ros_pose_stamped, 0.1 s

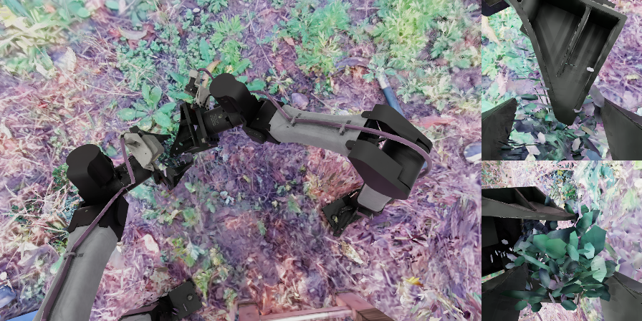R 334 62 323, 20 93 -31, 5 -32 -94, 68. L 336 69 324, 21 -93 -31, -97 -23 1, 86. Camera 145 -12 940, 16 -7 -99, -46 -89 -1
right_pose: {position: {x: 0.3341, y: 0.0616, z: 0.3231}, orientation: {x: -0.808, y: 0.039, z: -0.098, w: 0.580}}
right_gripper: {position: 0.0676}
left_pose: {position: {x: 0.3365, y: 0.0690, z: 0.3241}, orientation: {x: 0.637, y: -0.499, z: 0.457, w: 0.369}}
left_gripper: {position: 0.0861}

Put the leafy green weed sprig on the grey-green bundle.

right_pose: {position: {x: 0.3338, y: 0.0616, z: 0.3233}, orientation: {x: -0.808, y: 0.038, z: -0.098, w: 0.580}}
right_gripper: {position: 0.0276}
left_pose: {position: {x: 0.3367, y: 0.0692, z: 0.3233}, orientation: {x: 0.636, y: -0.501, z: 0.456, w: 0.370}}
left_gripper: {position: 0.0447}
